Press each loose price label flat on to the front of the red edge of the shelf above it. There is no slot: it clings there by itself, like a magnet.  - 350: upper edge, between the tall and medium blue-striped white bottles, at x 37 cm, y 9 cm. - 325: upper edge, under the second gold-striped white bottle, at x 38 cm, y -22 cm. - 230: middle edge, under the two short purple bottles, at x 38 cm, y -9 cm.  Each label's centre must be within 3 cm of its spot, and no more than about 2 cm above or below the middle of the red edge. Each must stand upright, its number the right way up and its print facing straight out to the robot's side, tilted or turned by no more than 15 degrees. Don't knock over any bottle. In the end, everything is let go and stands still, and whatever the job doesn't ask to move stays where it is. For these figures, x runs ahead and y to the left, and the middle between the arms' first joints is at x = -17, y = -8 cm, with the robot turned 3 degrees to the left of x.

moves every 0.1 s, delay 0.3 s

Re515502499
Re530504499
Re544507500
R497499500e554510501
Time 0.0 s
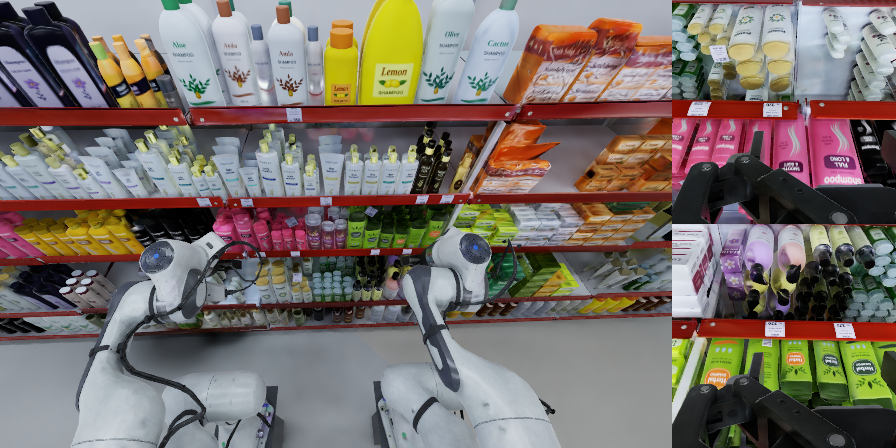C549 R575695369498588548400502492088e571651218 L411694361499588548400502495089e428651211

R495498499e558513501
R495495498e558517502
R497494496e556520502
R499494496e553522503
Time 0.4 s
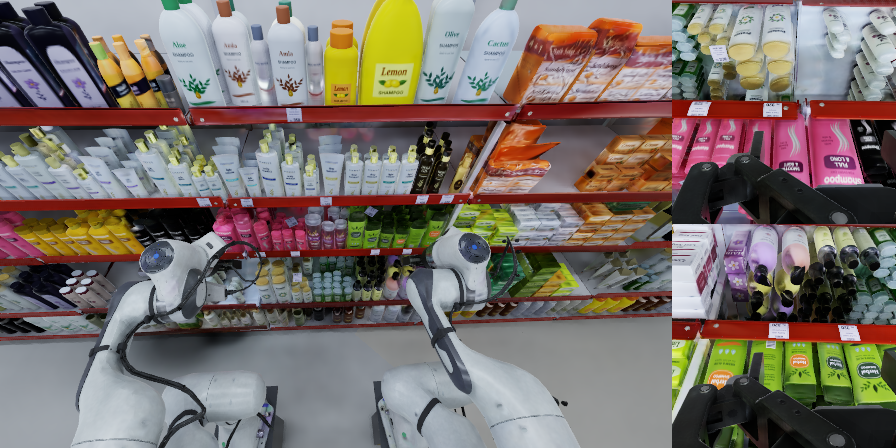C549 R576696370499588548400503493088e580652219 L411694361499588548400502495089e428651211

R500496496e550523505
R501498498e548522508
Re546521512
Re545520516
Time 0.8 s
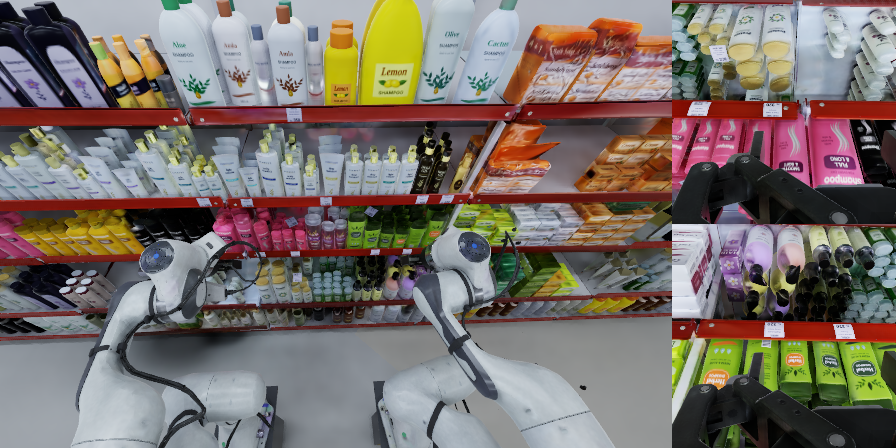C549 R574695369498588548400502492088e596656221 L411694361499588548400502495089e428651211

R499501502e544519519
R499501502e544520521
Re543522522
Re541525523
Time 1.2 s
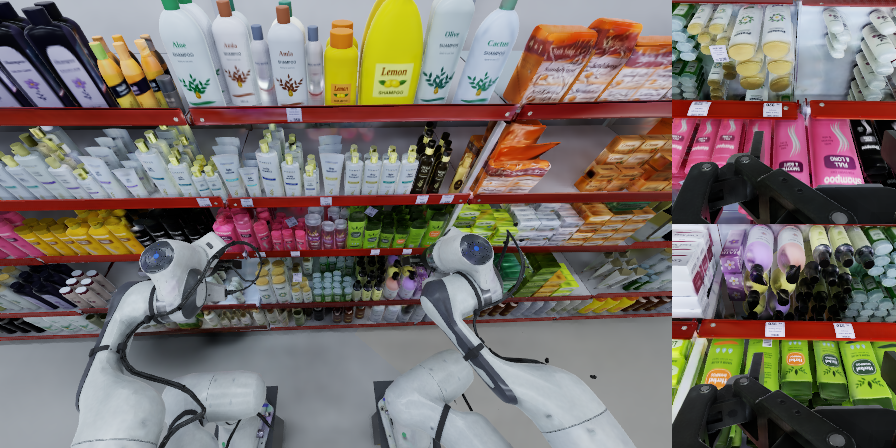C549 R575694368498588548400502493088e609663224 L411694361499588548400502495089e428651211

Re540527524
Re538529525
Re535528524
hold
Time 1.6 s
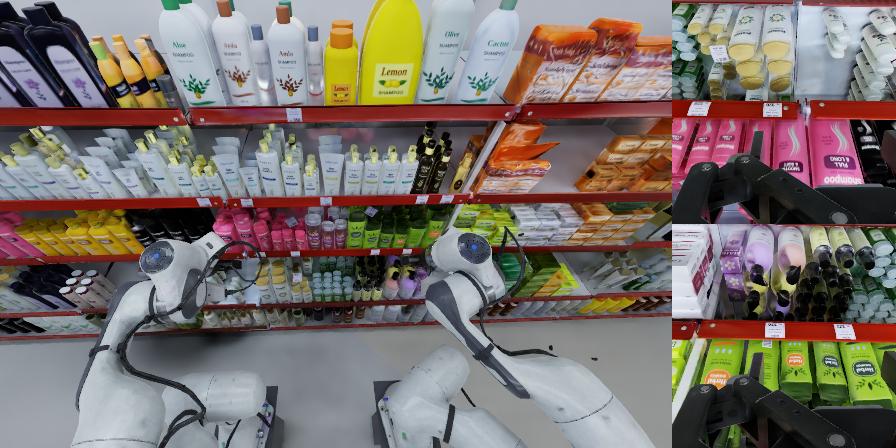C549 R575695369498588548400502493088e621669231 L411694361499588548400502495089e428651211

hold
hold
R503500501
R502501501
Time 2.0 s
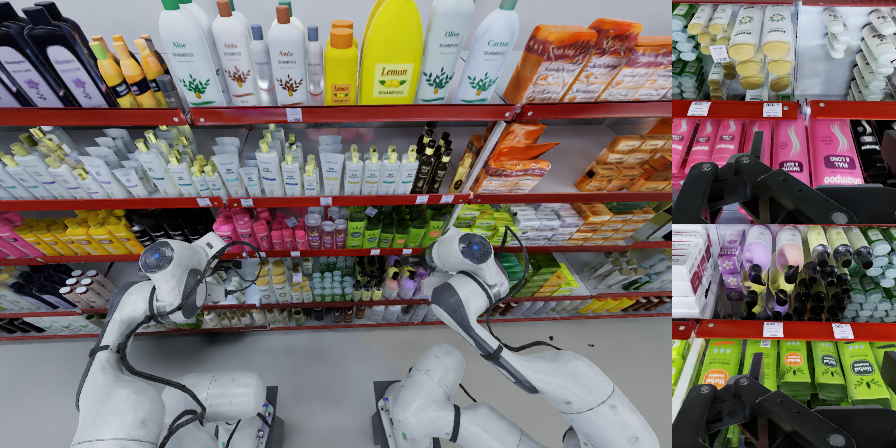C549 R574695369497588548400501492088e630676237 L411694361499588548400502495089e428651211

hold
hold
Le485502499
Le470504498
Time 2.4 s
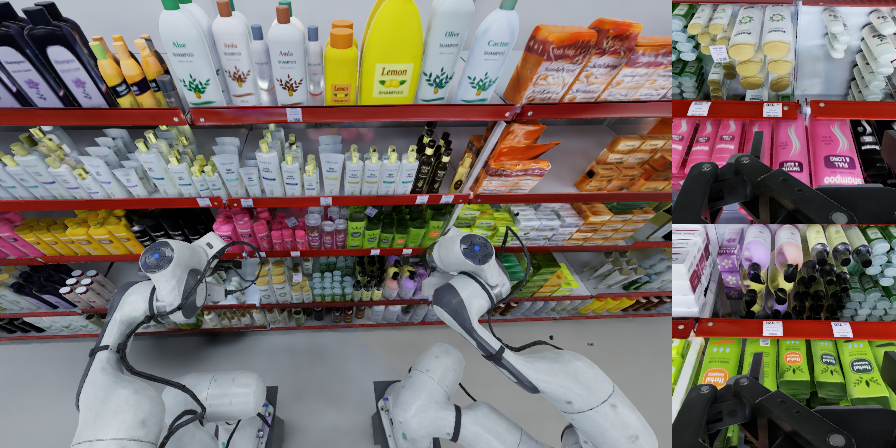C549 R574694369497587548400501492088e632677238 L411694361499588548400502495089e428651211

Le456507498
L503499500e445510498
L505497499e442514499
L503495497e445517499
L500494496e449520499
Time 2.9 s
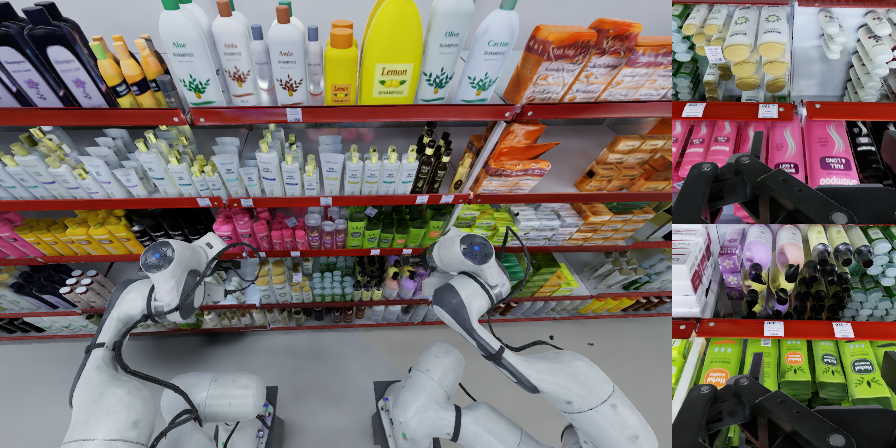C549 R575694369497587548400501492088e632677238 L410695361498588547400501494089e424651211

L498494496e453522500
L497497497e454522503
L499499498e454521507
Le453520511
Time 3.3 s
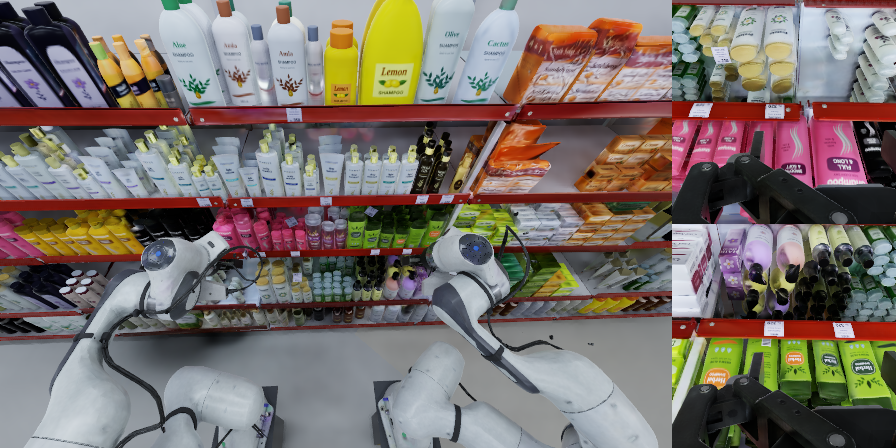C549 R575695369498588548400502492088e631677238 L412695362500588547400502496089e406655212

L502501502e453520515
L502501502e453520518
L501500502e454521520
Le456523520
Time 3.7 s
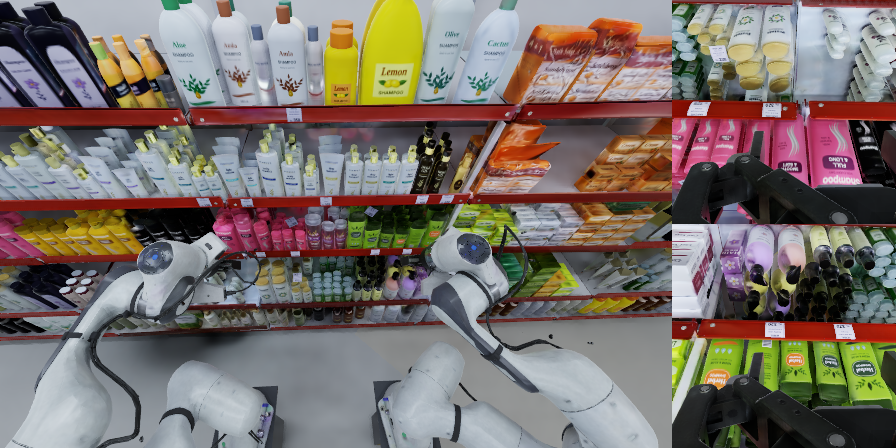C549 R574695369498588548400502492088e631676238 L411694360499588548400502495089e395661212

Le458525521
Le460527521
Le462529523
Le468526521
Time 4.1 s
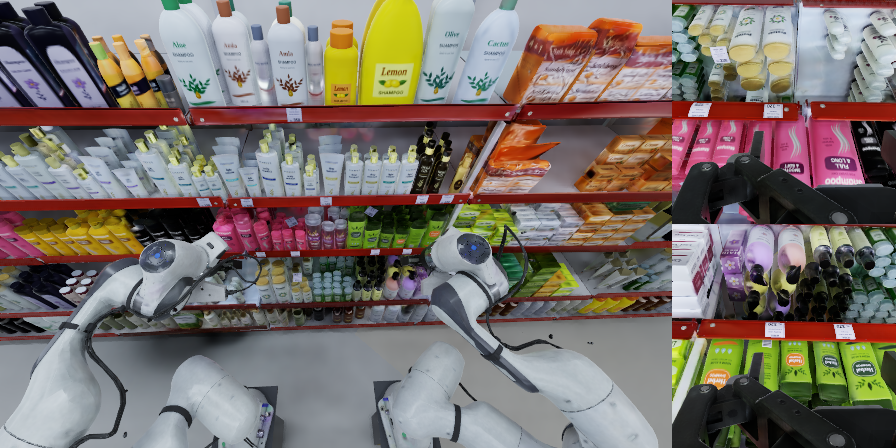C549 R574695369498588548400502492088e631676238 L411695361499588547400502495089e380667218

hold
hold
hold
L497500501
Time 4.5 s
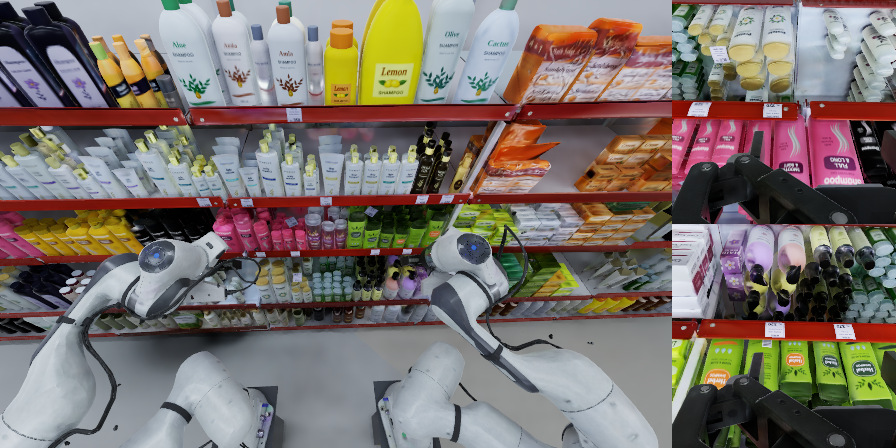C549 R575695369498588548400502492088e631676238 L411694361500588548400502495089e370674223

L498501501
hold
hold
hold
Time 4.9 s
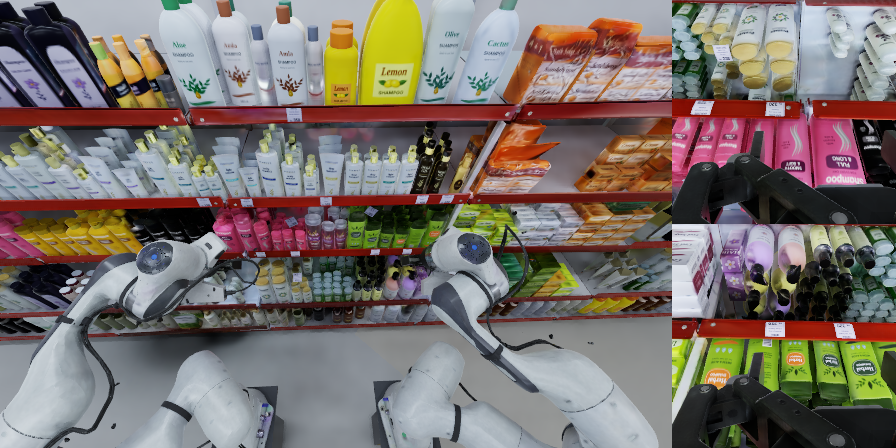C549 R575695369498588548400502493088e631676238 L411694361500588548400503496089e367677225

R497499504502499501460 L505501506501500501460
R495498508503499501460 L510501510502500501460
R490497517506497501460 L522501521505501501460
R485497525509496501467 L532502530508501501470
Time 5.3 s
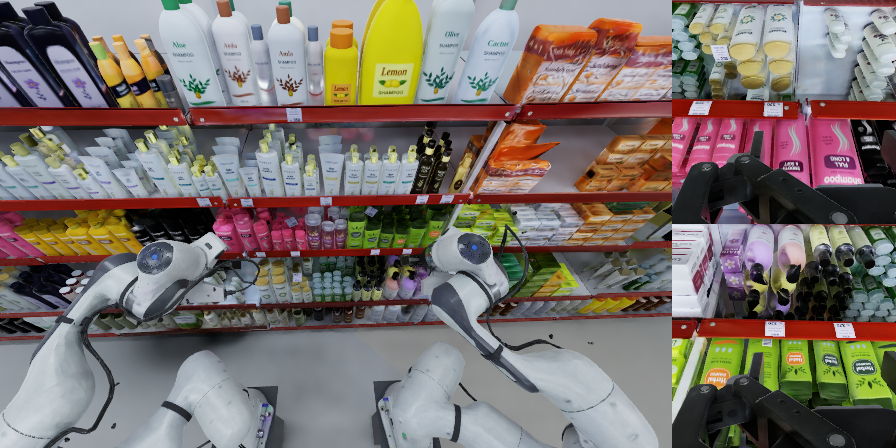C549 R575695369498588548400502493088e631676238 L411694361500588548400502495089e367677225

R485500524508497501483 L531504529507501501486
R480501527508496501492 L533506531506501501494
R478500530509496501500 L533506534507501502500
R478499532510496501500 L531505535507501502500
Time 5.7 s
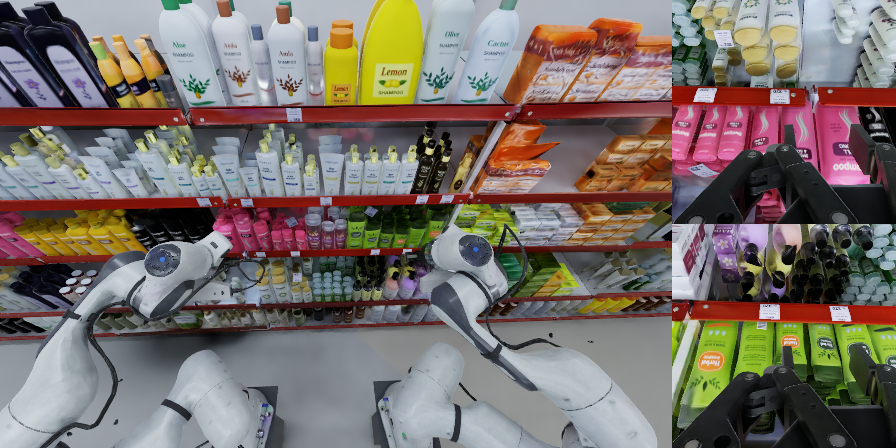C549 R572692374495584554400501490043e632676239 L416693365500584554400502496043e366676228

R477499534510496501500 L534506536508501502500
R476498535511495501500 L535507538508500502500
R478498533510496501500 L533507536507500501500
R477498533510496501500 L534507537507500501500
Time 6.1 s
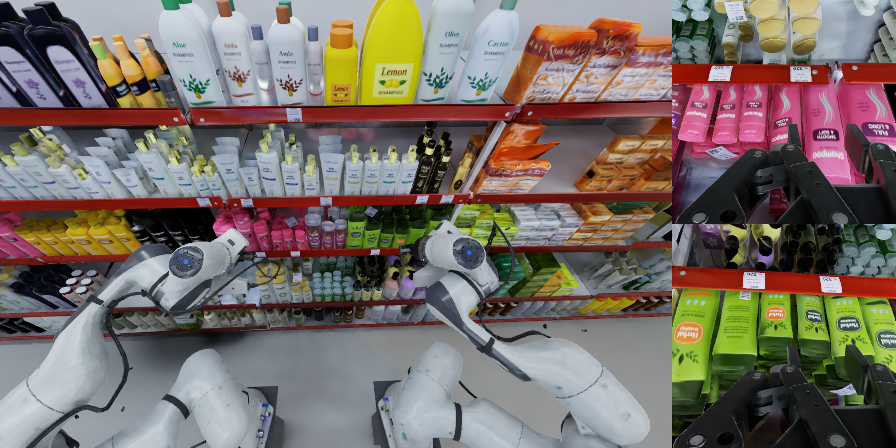C549 R567690382491577563401500486039e633675243 L425693374499579561400501497040e365669234

R477498535511496502500 L534507538507501502500
R479497534510496501500 L531505538507500502500
R479497536511496501500 L531504540507500502500
R480495537511496501500 L532503542508500502500
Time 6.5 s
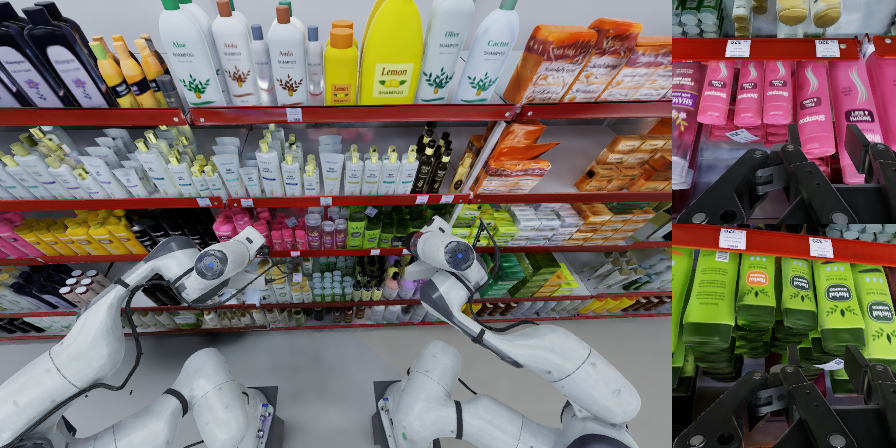C549 R561688390487570570402500482039e634672248 L434694381499574567400501498040e367661240

R480494537510496501500 L530503541508500502500
R483496533509497501500 L527505539506500502500
R486496529507497501500 L523505535505500502500
R488497524506498500500 L518505531504500502500
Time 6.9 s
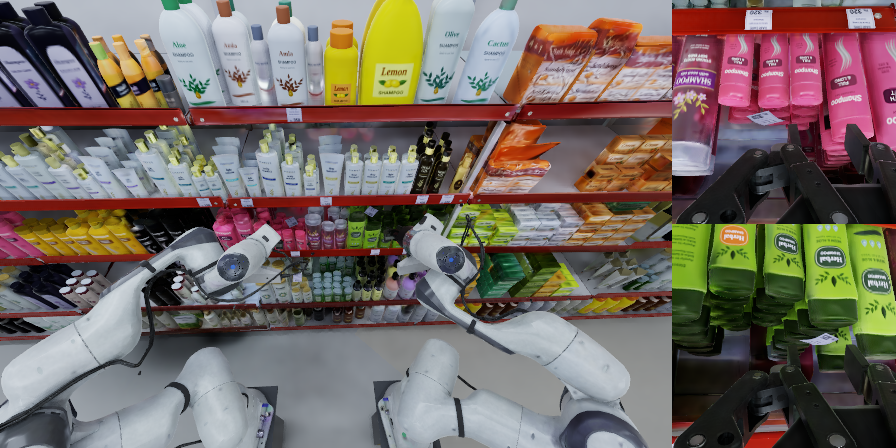C549 R554687400481559579403500477039e635667256 L445694391500566575400500499040e373650250

R491497520505499500500 L514504527503500501500
R493497517504499500500 L510504523503500501500
R495498514503500500500 L507504519
R496499512 L505504517
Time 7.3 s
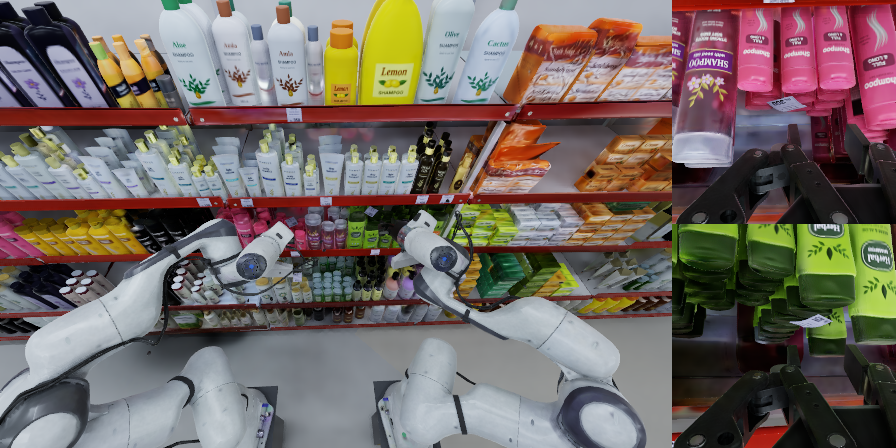C549 R549685407478552582404500473039e634663263 L452694399499561579400499500040e380641258

R497500512503500500500 L504504516501500500500
R496500511 L505504516
R496500512503499500500 L505505516501499500500
R497500511 L505505515501499501500
